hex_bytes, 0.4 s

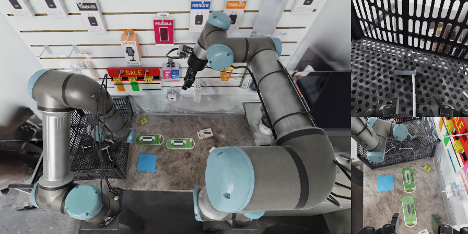R 43 627 597, -32 95 1, 17 5 98, 52. L -539 1112 538, -63 76 -18, -32 -4 95, 52. Camera 1162, 0 83 55, 100 0 0

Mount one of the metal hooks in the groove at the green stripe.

8008008008008008006898077FB8C08117FF7E5CB1
